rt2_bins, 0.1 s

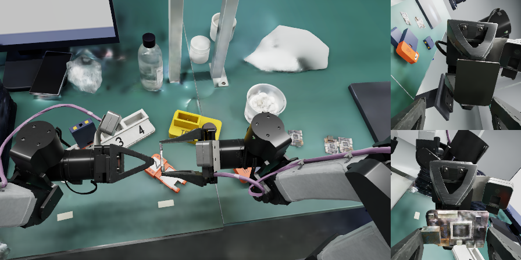R 238 -29 197, 7 100 -1, 87 -5 49, 55. L 241 12 184, -6 -100 -4, -42 -1 91, 56. Camera -1 -1 707, 49 -15 -86, -16 -98 8

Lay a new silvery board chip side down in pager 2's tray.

0 128 128 128 128 128 128 114 127 126 130 125 121 127 97
